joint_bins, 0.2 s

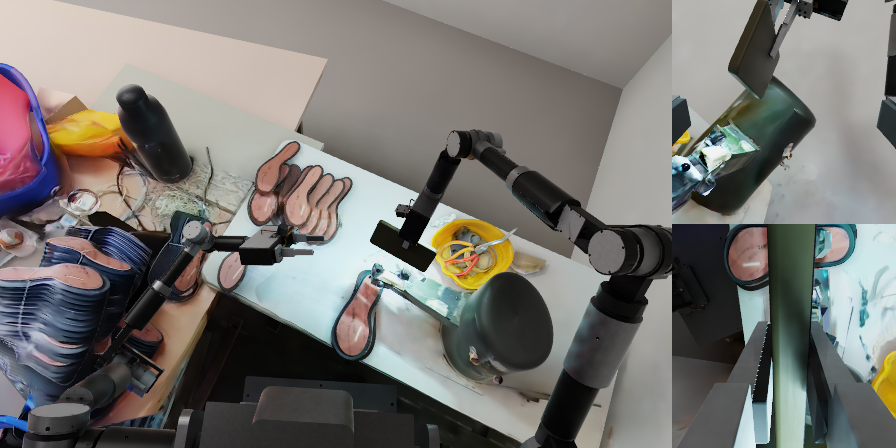R joints -132 -85 -72 85 -2 71 -51, 470 -186 336, -31 16 -94, 84 -41 -35, 10. L joints -106 -81 121 -86 -123 63 48, 466 32 281, -6 -95 30, -69 25 68, 77. Camera 67 -25 1356, 39 1 -92, 6 -100 2

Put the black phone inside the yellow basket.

123 144 117 122 123 125 139 0 106 134 135 150 118 138 85 242
